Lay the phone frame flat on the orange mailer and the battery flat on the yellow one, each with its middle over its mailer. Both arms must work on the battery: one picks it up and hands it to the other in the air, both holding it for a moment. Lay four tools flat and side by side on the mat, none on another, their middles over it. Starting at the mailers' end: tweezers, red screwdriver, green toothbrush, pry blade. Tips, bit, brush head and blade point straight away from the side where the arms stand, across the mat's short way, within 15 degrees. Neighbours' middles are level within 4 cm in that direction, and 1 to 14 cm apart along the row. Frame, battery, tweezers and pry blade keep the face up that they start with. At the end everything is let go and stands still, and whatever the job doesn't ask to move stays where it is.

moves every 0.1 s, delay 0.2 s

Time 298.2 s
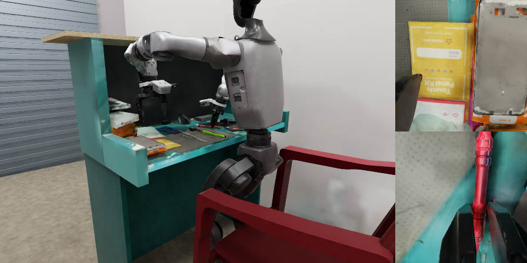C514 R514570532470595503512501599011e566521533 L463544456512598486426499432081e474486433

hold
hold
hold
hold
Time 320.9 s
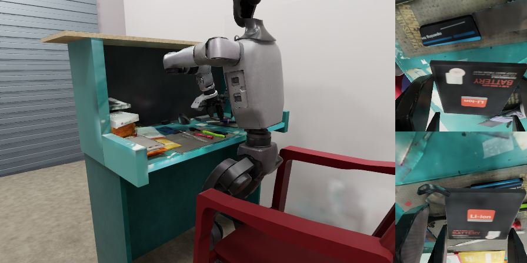C514 R529553520471594483555502417071e570480545 L519556512529594518445501584062e476496476

R507479505498499499505 L459501457500473500490
R508482508498499499506 L462501448498461498490
R508487509 L467500450499458498490
R507491509 L471498455500457498490
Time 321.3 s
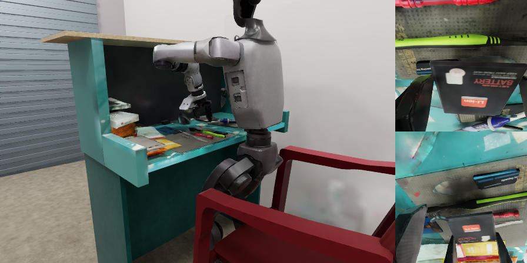C514 R531546522472594482555500416077e575476543 L502557499520595526422499563062e471491459

R506493509 L473498457500456498490
R503496506 L474498458500455498490
R501498502 L473500459501454498490
L473503458501454497490
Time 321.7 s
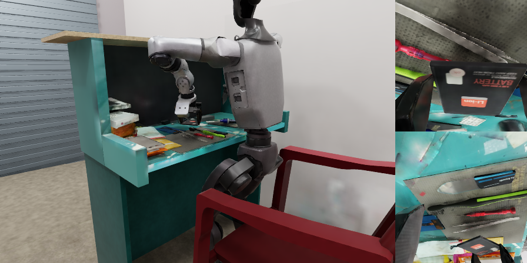C514 R533543525472594481555500417079e580474541 L489556483501594533401498511062e474487436

L473505458501454497490
L473511460500455498490
L473518460500456498490
L483525472499471498490
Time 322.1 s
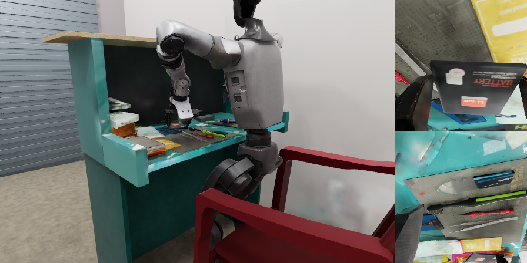C514 R533543525473594481556499417079e581474541 L477557469483594531410498456062e481482425

L492529482499485499490
L499524491499495499490
L500518491498497500490
L500509492
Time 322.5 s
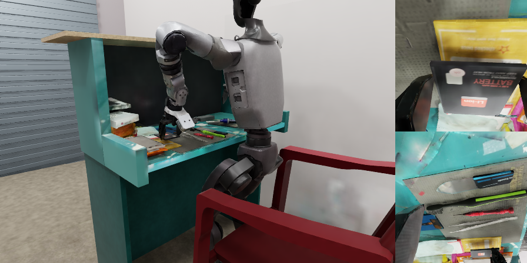C514 R533543525473594481556499417079e581474541 L473565464479594528424502436062e480484424

L502506492
L502504491497499499514
L503503491497500499509
L504503492497500498505
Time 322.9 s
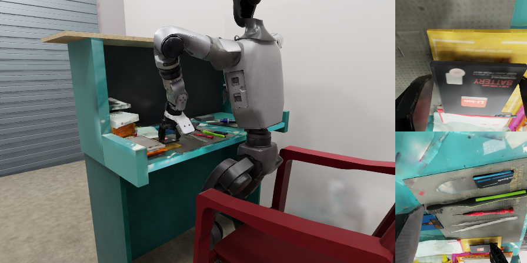C514 R533543525472594481556499417079e581474541 L472567464477593528424501435064e479486425

L504503492
L504503493
L502502495
L501501497
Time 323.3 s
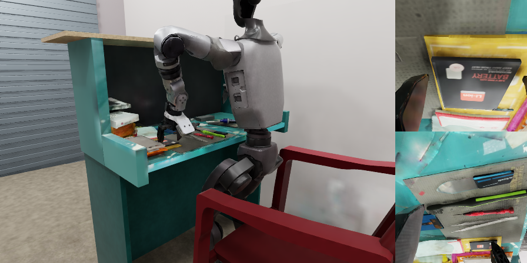C514 R533543525472594481556499417079e581474541 L473567463478594526424500435071e479486425

hold
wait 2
L500489499
L500478500
L496462499495499494500
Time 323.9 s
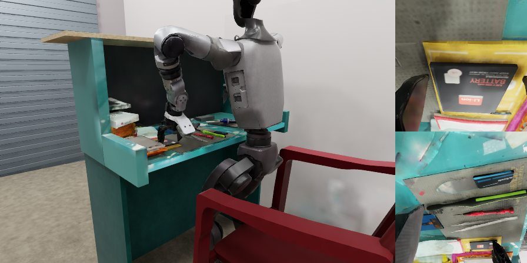C514 R533543525472594481556499417079e581474541 L473567461478594524424499435071e481484424

L494454497488499487500
L489457490479499478509
L485465485473498472509
L485472487477497475508
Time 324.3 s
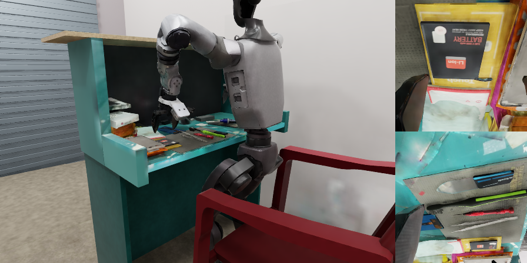C514 R533543525472594481556499417079e581474541 L468553460486598512425497434074e482480424

L487475490483496480500
L493484494491497489500
L497492499497498495500
L499496500
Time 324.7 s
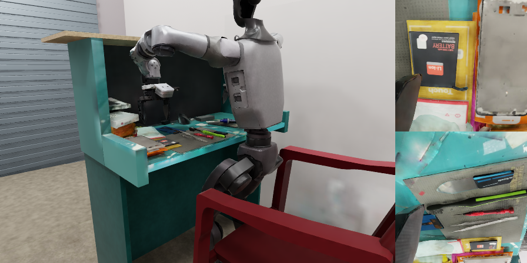C514 R533543525472594481556499417079e581474541 L463545455511598486426499433081e475483432

L499497505
L499498505
L499498506
L499498505
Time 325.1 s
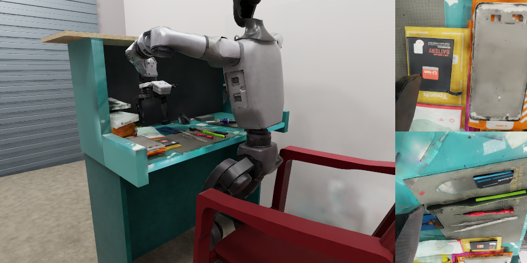C514 R533543525472594481556499417079e581474541 L463545454512598484427498432081e475483433

L500498504
L500499503
hold
hold
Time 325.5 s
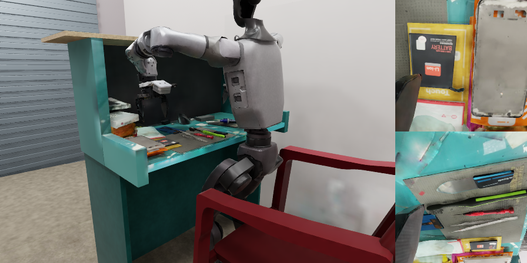C514 R533543525472594481556499417079e581474541 L463544455512598486427500432081e475483434

hold
hold
hold
hold
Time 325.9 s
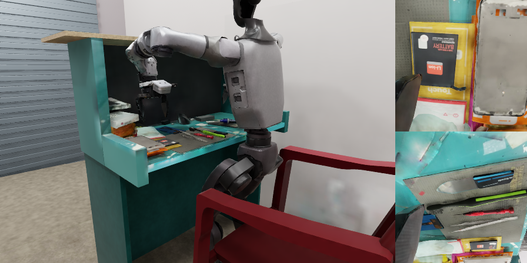C514 R533543525472594481556499417079e581474541 L463544456512598486427500432081e475483434

hold
hold
hold
hold
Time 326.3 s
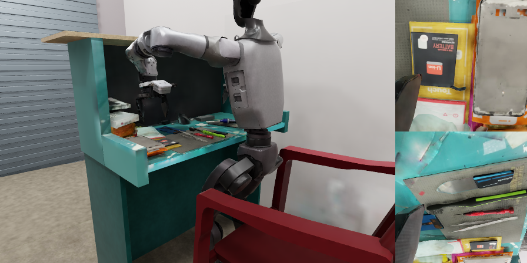C514 R533543525472594481556499417079e581474541 L463544456512598486427500432081e475483434

hold
hold
hold
hold
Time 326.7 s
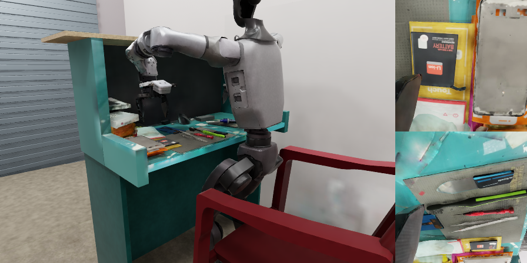C514 R533543525472594481556499417079e581474541 L463544456512598486427500432081e475483434

done
